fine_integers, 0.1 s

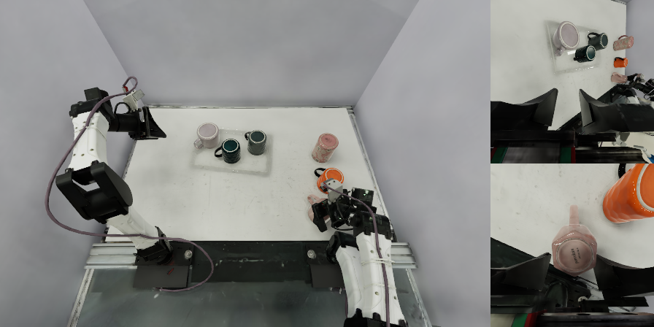R 131 -288 70, 50 27 -82, 45 -89 -2, 84. L 381 332 242, 50 -58 -65, -24 -81 53, 46. Camera -112 12 858, 51 0 -86, 0 -100 0
13146,-28820,6973,-27790,-6485,-8681,8440,38131,33211,24201,23995,-996,7605,4596

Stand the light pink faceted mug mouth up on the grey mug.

14297,-29102,6242,-27764,-6528,-9465,8440,38135,33206,24194,23991,-1009,7596,4667
